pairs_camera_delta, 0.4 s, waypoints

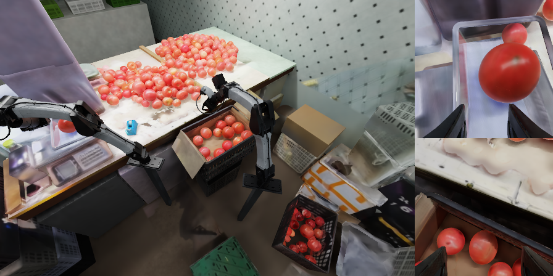R -9 -200 1036, -57 23 79, 48 -69 55, 62. L -811 -82 827, -31 -9 95, 89 -38 26, 36. Camera 891, 0 -62 -78

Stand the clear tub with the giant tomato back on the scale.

R: position x=+0 y=+0 z=+1 rotation rx=-0.1 ry=-0.1 rz=+0.0 grip=-1 | L: position x=+9 y=+11 z=-4 rotation rx=-4.0 ry=+0.9 rz=-2.1 grip=-1
